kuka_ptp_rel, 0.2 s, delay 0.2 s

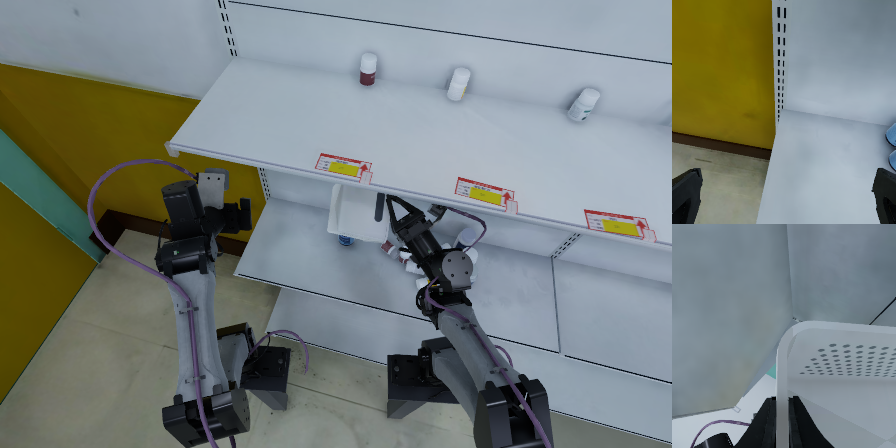R joints 14 47 18 54 -24 81, 263 -92 361, 70 60 39, 50 -3 -86, 5. L joints 18 48 59 -44 16 9, 271 265 311, 85 -2 -52, -2 -100 2, 90. Camera -196 -5 964, 54 3 -84, 6 -100 0

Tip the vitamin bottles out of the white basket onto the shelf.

R: PTP_REL {A1 3.75, A2 1.09, A3 2.79, A4 -4.05, A5 -1.92, A6 -8.60}
R: GRIP(0.0)
